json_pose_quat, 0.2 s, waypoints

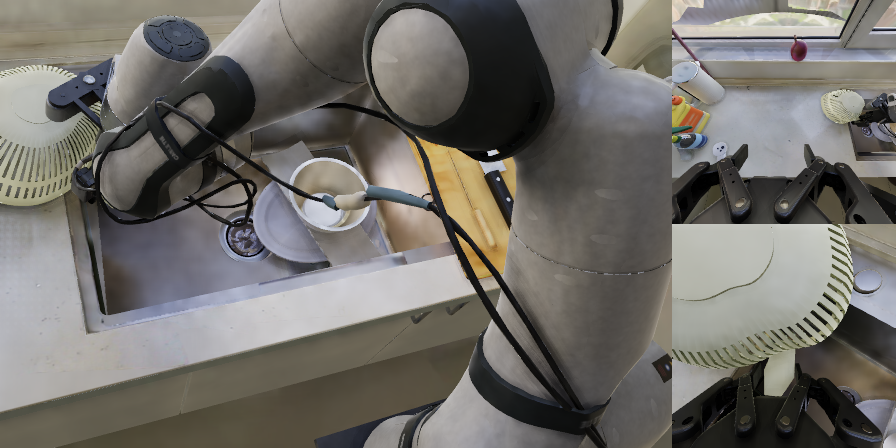R 508 -50 215, 10 24 -97, 57 -81 -14, 60. L 351 404 614, 48 -1 -88, -1 -100 1, 89. Camera 4 -8 1073, 37 -37 -85, -31 -92 26
{"right": {"position": [0.508, -0.050, 0.215], "rotation": [0.099, -0.948, -0.290, -0.083], "gripper": 0.060}, "left": {"position": [0.351, 0.404, 0.614], "rotation": [0.004, 0.969, -0.003, 0.248], "gripper": 0.089}}

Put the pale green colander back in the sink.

{"right": {"position": [0.510, -0.051, 0.213], "rotation": [0.096, -0.949, -0.290, -0.083]}}
